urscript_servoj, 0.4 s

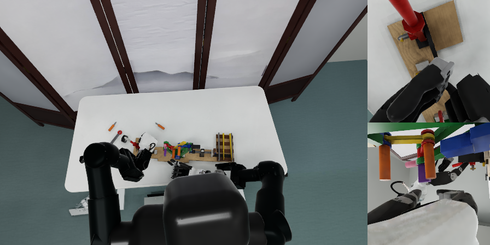R joints 51 -14 -15 82 62 17 4, 335 62 97, 58 69 43, 3 51 -86, 23, tips -18 141 185, -14 180 189, -25 143 149, -46 148 144, -68 151 138. L joints -104 9 59 -101 67 26 44, 426 169 59, 2 0 -100, 89 -45 1, 19, tips 45 121 189, 45 181 194, 49 130 149, 69 135 140, 89 138 130. Camera -7 12 1143, 47 -3 -88, -7 -100 0
servoj([0.8954, -0.2488, -0.2605, 1.4251, 1.0762, 0.2891, 0.0758]) # right
rq_move(194) # right
set_thumb([-0.018, 0.141, 0.185]) # right
set_index([-0.014, 0.180, 0.189]) # right
set_middle([-0.025, 0.143, 0.149]) # right
set_ring([-0.046, 0.148, 0.144]) # right
set_little([-0.068, 0.151, 0.138]) # right
servoj([-1.8196, 0.1599, 1.0306, -1.7576, 1.1621, 0.4614, 0.7739]) # left
rq_move(205) # left
set_thumb([0.045, 0.121, 0.189]) # left
set_index([0.045, 0.181, 0.194]) # left
set_middle([0.049, 0.130, 0.149]) # left
set_ring([0.069, 0.135, 0.140]) # left
set_little([0.089, 0.138, 0.130]) # left

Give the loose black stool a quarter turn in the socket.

rq_move(181) # right
set_index([-0.014, 0.179, 0.189]) # right
servoj([-1.8229, 0.1426, 1.0419, -1.7684, 1.1469, 0.4743, 0.7748]) # left
rq_move(165) # left
set_thumb([0.044, 0.119, 0.189]) # left
set_index([0.045, 0.184, 0.194]) # left
